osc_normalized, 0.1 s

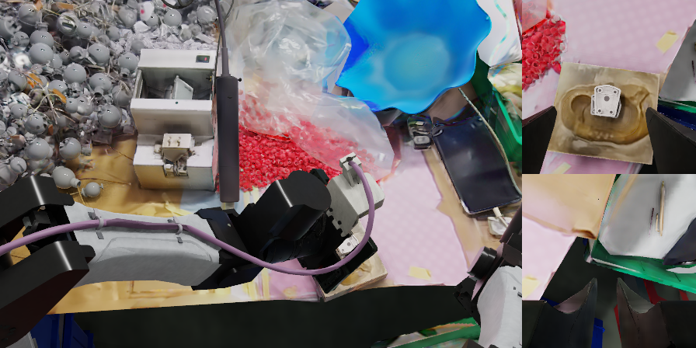R 223 -348 31, 28 -30 -91, -75 -66 -2, 19. L 285 -142 64, 51 -66 -55, -79 -61 0, 85. Camera -64 -85 813, 50 8 -86, 16 -99 0

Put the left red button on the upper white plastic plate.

[0.037, 0.050, 0.017, -0.009, -0.008, 0.047, 0.59, 0.005, 0.064, 0.024, 0.024, 0.015, 0.028, -1.00]
